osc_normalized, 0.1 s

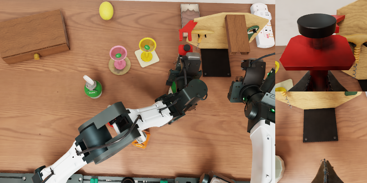R 337 -341 160, 71 2 -71, 2 -100 0, 0. L 435 -171 141, 100 1 -7, 1 -100 -4, 16. Camera 47 -26 869, 32 1 -95, 3 -100 0

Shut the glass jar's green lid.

[0.000, 0.000, 0.000, 0.000, 0.000, 0.000, 1.00, 0.000, 0.000, 0.000, 0.000, 0.000, 0.000, 1.00]
